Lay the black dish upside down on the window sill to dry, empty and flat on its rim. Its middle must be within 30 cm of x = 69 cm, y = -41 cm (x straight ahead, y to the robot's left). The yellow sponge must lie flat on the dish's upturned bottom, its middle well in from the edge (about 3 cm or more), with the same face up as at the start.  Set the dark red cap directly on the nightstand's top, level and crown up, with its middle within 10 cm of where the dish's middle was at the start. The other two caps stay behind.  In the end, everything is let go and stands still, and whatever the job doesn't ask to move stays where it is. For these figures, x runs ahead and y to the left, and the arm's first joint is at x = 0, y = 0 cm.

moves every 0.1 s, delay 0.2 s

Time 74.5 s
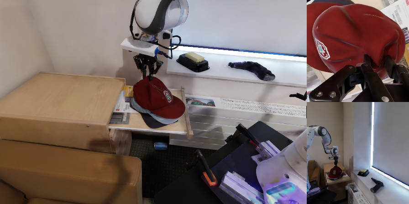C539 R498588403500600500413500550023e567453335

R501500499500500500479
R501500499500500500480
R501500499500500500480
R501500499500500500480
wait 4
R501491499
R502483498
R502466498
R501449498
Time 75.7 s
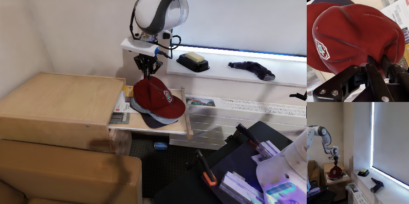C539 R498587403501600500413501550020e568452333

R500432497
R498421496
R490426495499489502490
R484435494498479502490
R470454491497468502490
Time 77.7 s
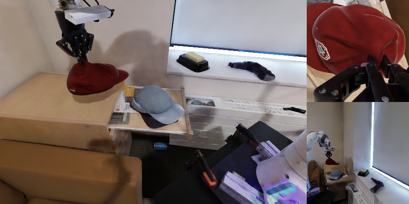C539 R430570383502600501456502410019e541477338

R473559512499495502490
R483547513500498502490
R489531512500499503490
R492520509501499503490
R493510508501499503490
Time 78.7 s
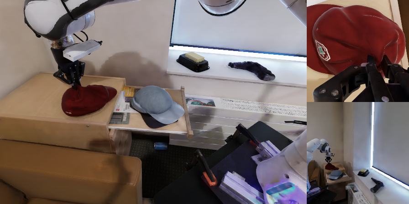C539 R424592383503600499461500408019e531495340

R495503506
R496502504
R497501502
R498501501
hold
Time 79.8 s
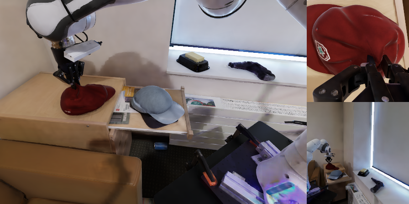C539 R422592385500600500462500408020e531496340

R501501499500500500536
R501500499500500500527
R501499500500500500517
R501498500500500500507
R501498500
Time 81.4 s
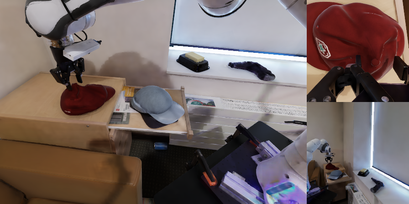C539 R421588386498600502462501407060e532492340

R536426478497500498520
R538437476496501497510
R536451476496501497500
R528473480497501497500
R520490483496501498500
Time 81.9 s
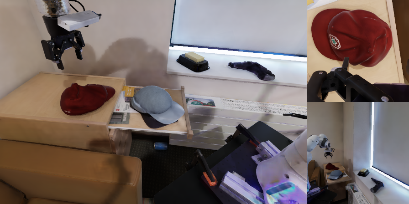C539 R428562384499600503463502407090e539478338

R513500486496501498500
R508503488496502499500
R505502490496502500500
R503500491496502500500
R502498493497502501500
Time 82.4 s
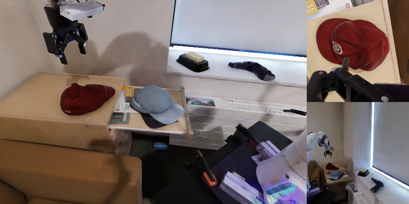C539 R432562382501600503464503407090e542472337

R502497495
R501498497
R500499498
hold
hold
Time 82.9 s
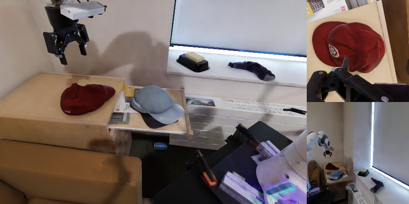C539 R433561380500600500462500407090e543471337

hold
R498501501
R498500502
R499500501
R499501501
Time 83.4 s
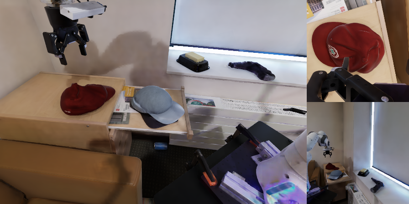C539 R433561379500600500462500408090e543471337

hold
hold
hold
hold
hold
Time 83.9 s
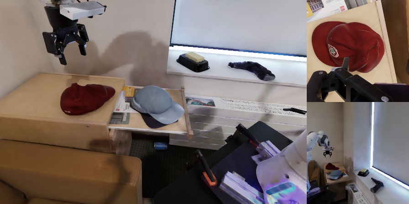C539 R432561379500600500462500408090e543471337

hold
hold
hold
hold
hold
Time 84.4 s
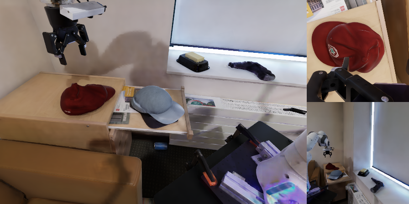C539 R432561379500600500462500408090e543471337

done
